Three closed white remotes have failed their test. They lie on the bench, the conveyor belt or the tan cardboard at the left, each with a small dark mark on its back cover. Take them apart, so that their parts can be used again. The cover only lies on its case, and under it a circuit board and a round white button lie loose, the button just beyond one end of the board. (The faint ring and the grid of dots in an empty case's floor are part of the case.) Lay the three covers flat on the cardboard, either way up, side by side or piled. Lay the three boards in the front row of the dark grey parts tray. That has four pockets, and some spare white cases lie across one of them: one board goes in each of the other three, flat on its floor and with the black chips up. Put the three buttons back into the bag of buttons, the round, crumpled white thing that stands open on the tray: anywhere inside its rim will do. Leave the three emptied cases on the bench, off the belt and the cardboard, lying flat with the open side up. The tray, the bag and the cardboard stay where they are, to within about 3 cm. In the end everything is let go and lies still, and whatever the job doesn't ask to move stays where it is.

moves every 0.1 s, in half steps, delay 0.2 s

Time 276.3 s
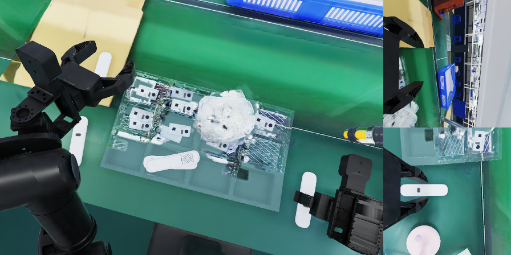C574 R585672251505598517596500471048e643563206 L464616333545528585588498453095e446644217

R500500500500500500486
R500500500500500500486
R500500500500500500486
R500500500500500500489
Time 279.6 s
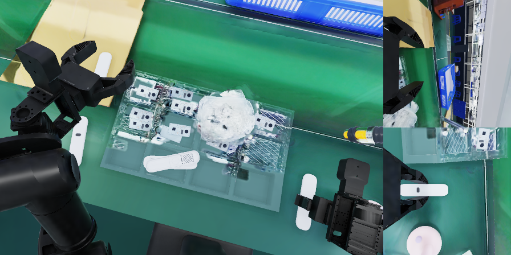C574 R585673249505598517596500472036e644565205 L464616333545528585588498453095e446644217

R500500500500500500493
R500488500500500500493
R500474500
R499440502
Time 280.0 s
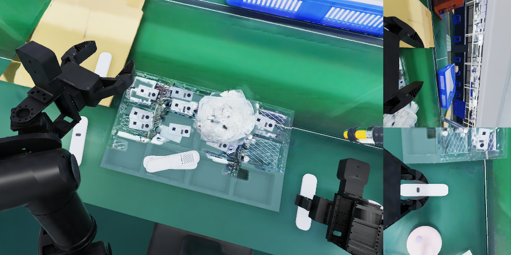C574 R585673249505598517596500472036e644565205 L464616333545528585588498453095e446644217

R499416502
R496442507
R495480505
R498496499
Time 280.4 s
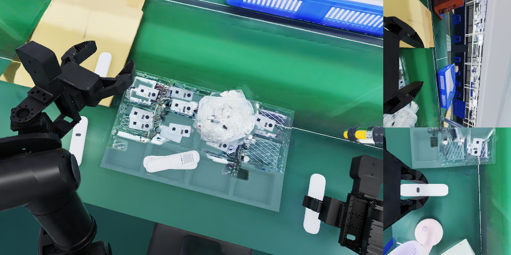C574 R585663248505599516596500472036e645562199 L464616333545528585588498453095e446644217

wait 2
R481500496500486500490
R461500493500474500490
R446502490498466500490
R442502489498462500490
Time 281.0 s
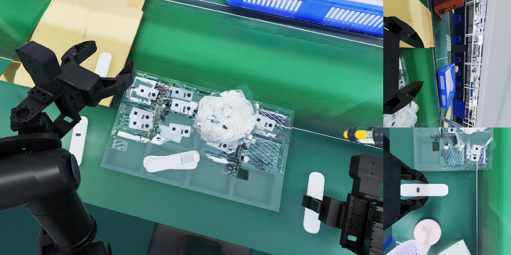C574 R582661249504598517598500478036e645560201 L464616333545528585588498453095e446644217

R440502489500460500490
R440504489500460500490
R440504487500460500490
R442502489500462500490
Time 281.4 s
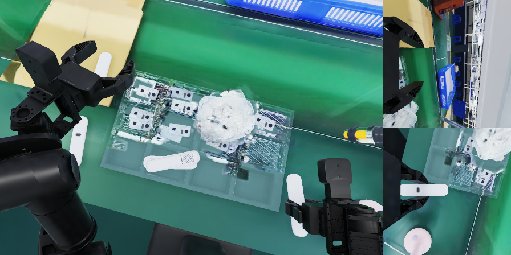C574 R571661247499599517600500505036e640557213 L464616333545528585588498453095e446644217

R442502489500462500490
R442504491500462500490
R443504493500462500490
R441504493500462500490
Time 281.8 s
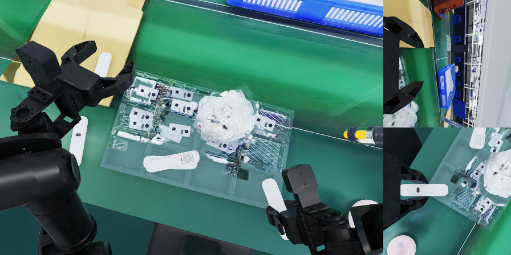C574 R559662244495599516594500533036e632555225 L464616333545528585588498453095e446644217

R441502493500462502490
R441502493500462502490
R443504493500462500490
R441504493500462500490
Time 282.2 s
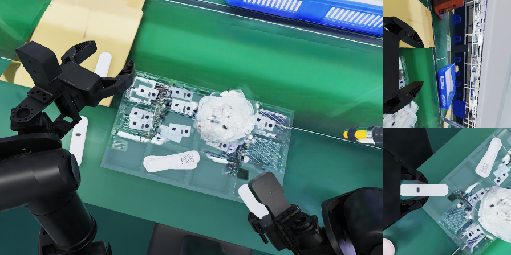C574 R547662242490598514581500558036e622554237 L464616333545528585588498453095e446644217

R441504493500462500490
R441504495500462500490
R443508495500462500490
R443512495502462501490
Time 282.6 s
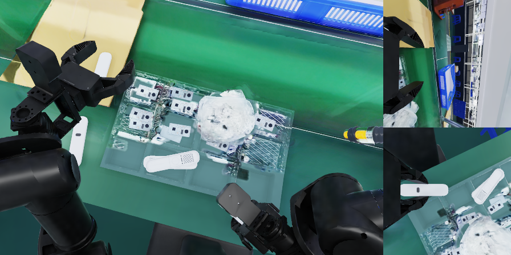C574 R535663240487599510562501579036e609553246 L464616333545528585588498453095e446644217

R464508496500478502490e475528516
R472512496500482500490e483536514
R469518497500478500490
R466518494500478500490
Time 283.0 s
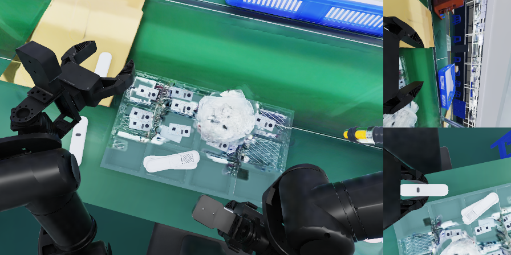C574 R526664239484599508544500590036e600555251 L464616333545528585588498453095e446644217

R481510498500488500490
R491512498498492500490e505540503
R494518501500492500490e511550502
R491518498499494502490
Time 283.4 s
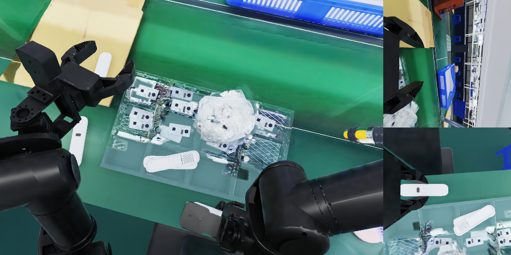C574 R521668238484599505531500595036e594559253 L464616333545528585588498453095e446644217

R494514499500494502490
R496512499
R498512499498496499490e504534499
R498512500498494499490e508540498
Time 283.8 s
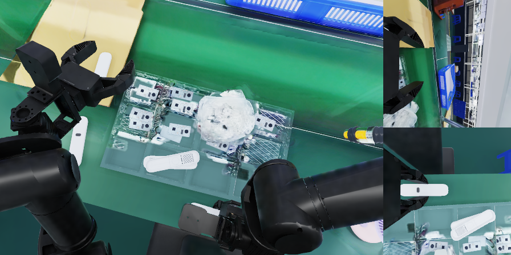C574 R520671238483598505526500596036e595566254 L464616333545528585588498453095e446644217

R494506501
R496506499
R498506500
R500506502500502500514e509526496
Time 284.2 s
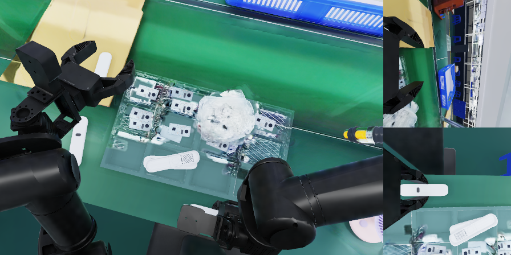C574 R520672238483599503523501597036e596571254 L464616333545528585588498453095e446644217

R500502502500502500514e511530495
R498500499500500502511
R498500499500500502505
hold
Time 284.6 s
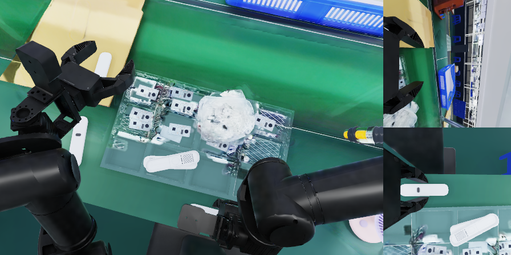C574 R520673238483599504524500597046e597574253 L464616333545528585588498453095e446644217

hold
hold
R504476499500506500500 L487512487489506496500
R506450501500510500500 L473526473477510491500
R524446505502518500500 L456530469473508492487
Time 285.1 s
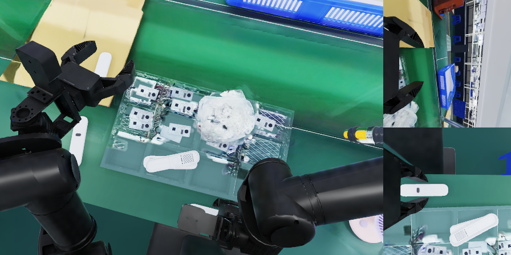C574 R520672238483599504525501597049e598574252 L464616332547529584588496452095e445643217

R544454502502528501500 L455534465472508494487
R555462497500530500500e575488462 L453538466471506499476
R558466495500530500500 L455542465469504501481
R557470497500530502500 L456542463470502505477
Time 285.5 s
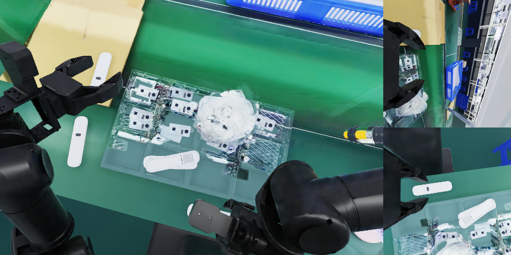C574 R527663238484599507540500592049e607568249 L457623325554541573584482448084e435640219

R561472496500530500500 L456542463471500507484
R563474496500530500500 L454544461470496511481e368410461
R562474494500530500500 L445544457467492516487e367394466
R562474494500532500500 L441548448461492519491e376386470
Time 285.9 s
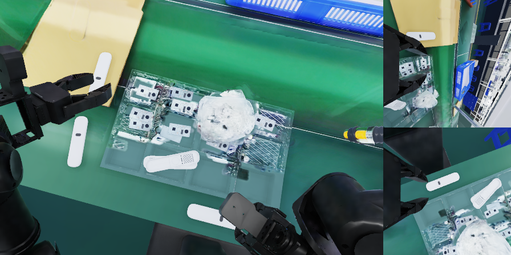C574 R539656238486598510560501580049e622566238 L451631319556555563582475449059e420633217

R561474496502532500500 L435550443460490522500e390384477
R561474496500530500500 L433552442460488524500e410392484
R561474496500530500500 L436554445463486525500e435408493
R563474498502530500500 L444552456467484524500
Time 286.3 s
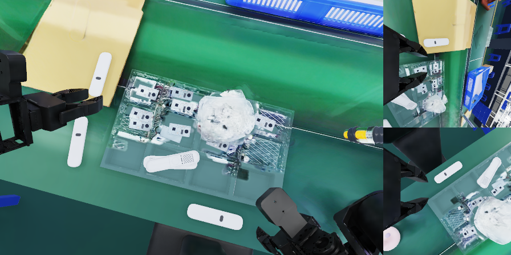C574 R552651237488598513577501564049e635564223 L443640311547571552587474458048e403618213

R563474496500530500500 L456550461472484521500
R563474496500532500500 L460548460472484521500
R561476498502532500500 L460548460472484521500e462414497
R534486498500518500500 L473532473482490512500e474434496
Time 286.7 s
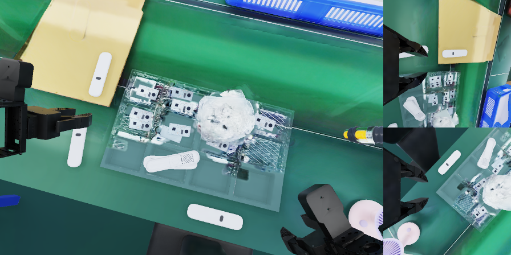C574 R565646236492599515589501546049e644563205 L432649303528588539595482473048e394604212

R530490497500514500500 L478528474486492511500
R538490497500518500500 L478526476485488514500
R539490499500518500500 L478526478485488514500
R525492500500512500500 L486520483490494509500
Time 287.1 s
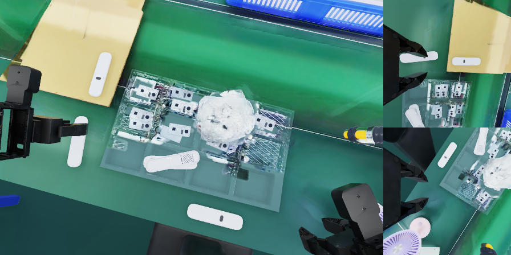C574 R572643235494598516594500533049e647564192 L427655298517594531598488482048e389593212

R519500502500510500500 L489518486493494506500
R519504502500510498500 L487516489493492506500e495476503
R521506501500510498500 L489514488491494506500e494474508
R516504498500508500500 L491510490493496506500
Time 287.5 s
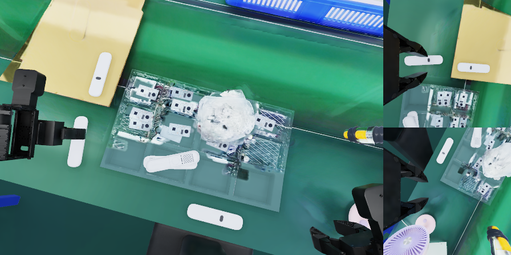C574 R578642235495598517597501523049e648566183 L424659294508597524599495490048e388589213

R512504499500508500500 L492508494495494505500
R510504500500506500500 L494508491495496503500
R510504500500506500500 L494508493497496503500
R512504499 L492508494497496503500
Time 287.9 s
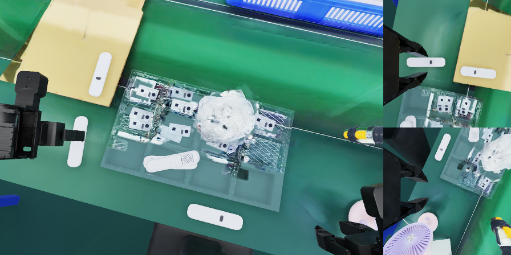C574 R581643235497598517598500518049e648568180 L422661293503598520600498494048e388586214

R512504499500506500500 L494508493495496503500
R506504499 L497506497
R504502499 L500504498
hold
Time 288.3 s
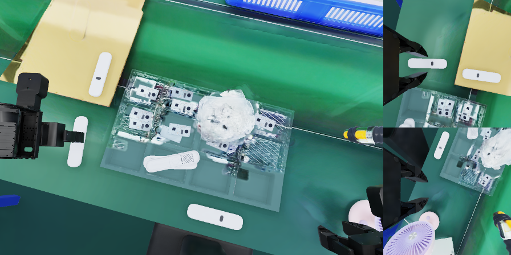C574 R583643235497598517599501514049e648569177 L421662292501598517600500497048e388585215

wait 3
L496524501
L494546501500502500500
L498544500
L500534500
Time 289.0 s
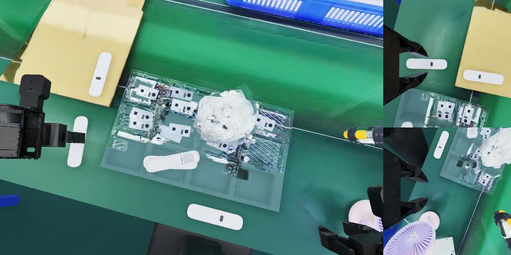C574 R583643235497598517599501514049e648569177 L420666292500599517600500497048e388585215

L500516500500500500494
L500504500500500500494
L501498504502500500488
L500500502502500500488
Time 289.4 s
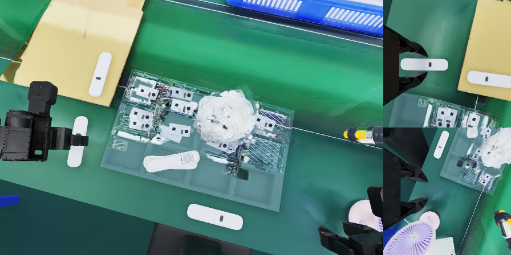C574 R583643235497598517599501514049e648569177 L420671291500599517600500496045e388586216

L500500502500500500488
L502498501500500500488
L500500502500500500494
L500500500500500500494
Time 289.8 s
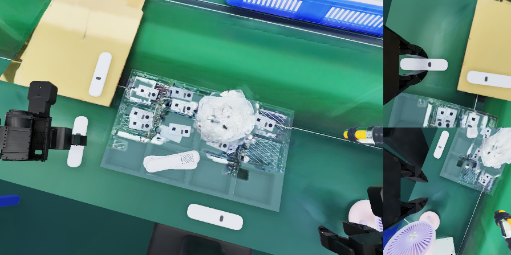C574 R583643235497598517599501514049e648569177 L420671292500599517600500496036e388586216

L500488500500500500494
L500476500500500500504
L520448499
L540426497
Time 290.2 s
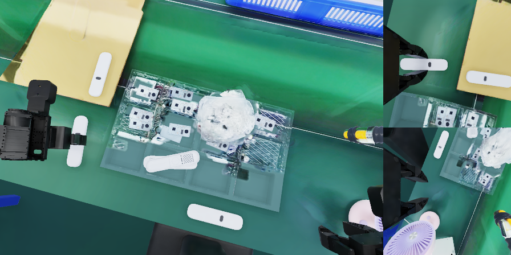C574 R583643235497598517599501514049e648569177 L420670292500599517600500496036e388585216

L529452501
L509486504
hold
hold
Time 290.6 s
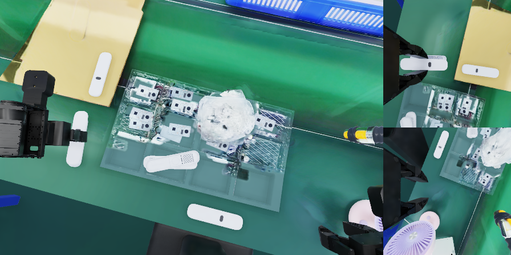C574 R583643235497598517599501514049e648569177 L425660292501599517600500497036e387584217

hold
L493500522500502500500
L486502544500504500500
L479502558500506502500
L477502561500506502500
L476500563500506500500
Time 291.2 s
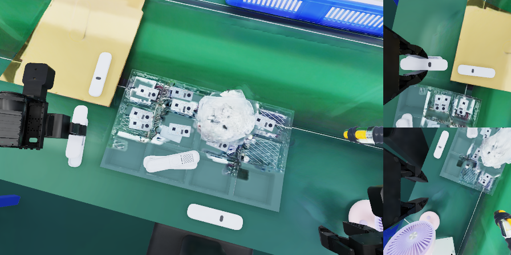C574 R583643235497598517599501514049e648569177 L424660296501599517600500495036e388582221

L476502563
L476502563500504502500
L476502563500506502500
L476502563498506500500
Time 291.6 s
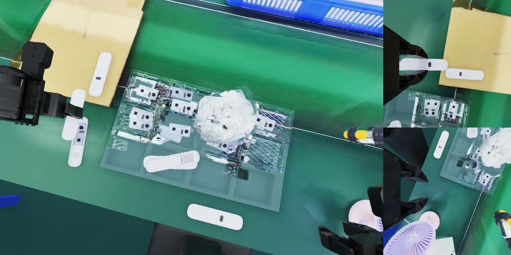C574 R583643235497598517599501514049e648569177 L420660311502598517599500490036e390575234

L475504561
L473504560499504502500
L473504560500506502500
L475504561
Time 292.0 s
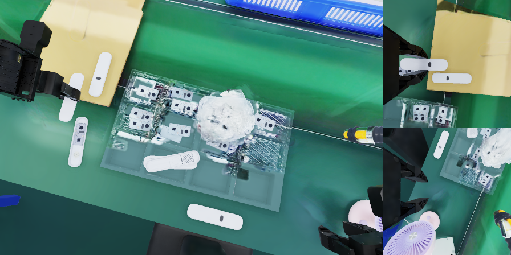C574 R583643235497598517599501514049e648569177 L416661324503598517599499485036e396568247

L475504561499504502500
L473506560499506502500
L473508560
L479508534
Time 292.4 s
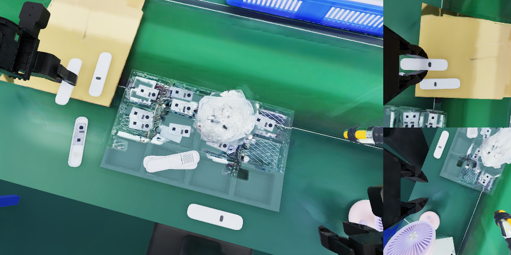C574 R583643235497598517599501514049e648569177 L412661337504598517598499481036e404564258

L482508529499502502500
L483510533500504500500
L484510537
L486508518
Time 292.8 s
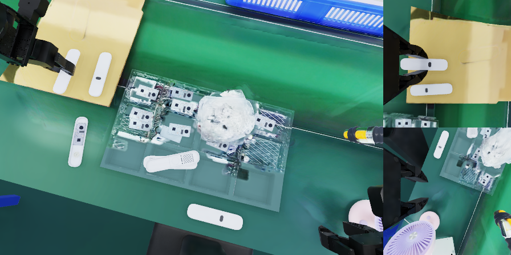C574 R583643235497598517599501514049e648569177 L409662344505599517598499479036e411563266

L491512512499502502500
L493516512
L493516512
L490514509
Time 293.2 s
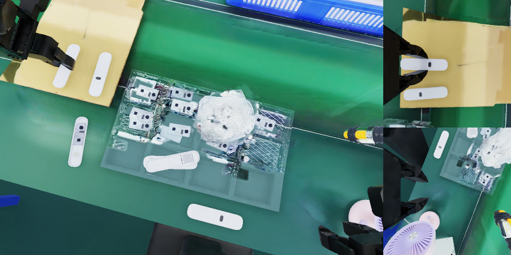C574 R583643235497598517599501514049e648569177 L407664350505598517597499477036e417566271

L492512508500502502500
L493512506
L495508505
L497508503
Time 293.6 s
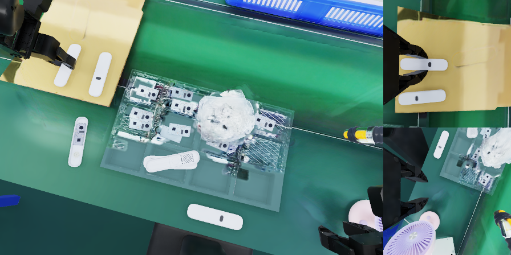C574 R583643235497598517599501514049e648569177 L406666352504598517597500476036e420568273

L498508500
L498504499500500500514
L498500500500500500512
L500500500500500500509
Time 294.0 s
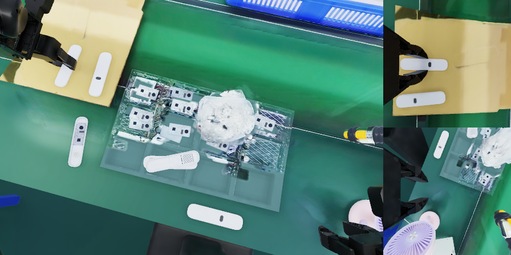C574 R583643235497598517599501514049e648569177 L406668353504599517597500476036e422570274

hold
hold
hold
hold
